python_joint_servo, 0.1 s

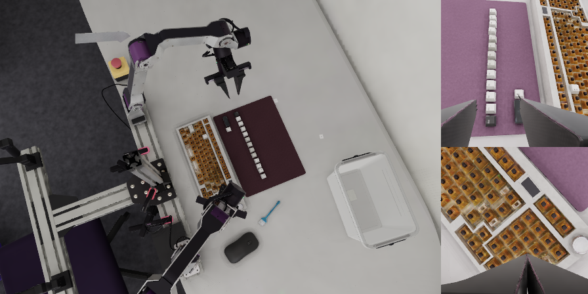R joints 31 69 40 -46 -5 -17, 187 -162 111, 16 20 -97, 77 -64 -1, 0. L joints 1 111 86 -67 42 92, 358 179 168, 0 -67 -74, -100 -1 1, 34. Camera 149 -227 1201, 9 22 -97, 93 -36 0
right.servo_j([0.548, 1.198, 0.705, -0.810, -0.088, -0.305])
right.gripper.move(0.000)
left.servo_j([0.017, 1.933, 1.506, -1.178, 0.737, 1.606])
left.gripper.move(0.034)

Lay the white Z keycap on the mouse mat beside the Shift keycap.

finish()
